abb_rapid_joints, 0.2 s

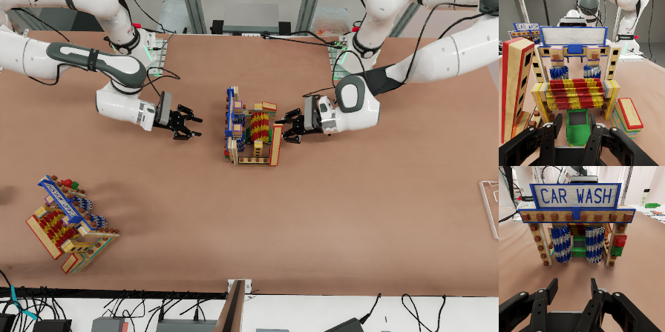R joints -57 69 66 -149 -9 180 -92, 396 -179 99, 0 87 -50, 100 0 0, 60. L joints 45 62 -71 -140 -41 173 127, 402 131 107, -9 -88 -47, -100 9 0, 51. Camera 839 24 935, -32 0 -95, -1 100 0
T_ROB_R: MoveAbsJ [-56.7,68.9,65.7,-149.0,-8.6,180.1,-92.0], vmax, fine, tool0;
T_ROB_R: g_MoveTo 59.5;
T_ROB_L: MoveAbsJ [45.3,61.7,-70.8,-139.6,-40.6,172.6,127.2], vmax, fine, tool0;
T_ROB_L: g_MoveTo 51.5;

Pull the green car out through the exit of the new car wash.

T_ROB_R: g_MoveTo 60.1;
T_ROB_L: MoveAbsJ [47.0,72.6,-72.1,-140.9,-41.0,181.9,132.0], vmax, fine, tool0;
T_ROB_L: g_MoveTo 75.6;
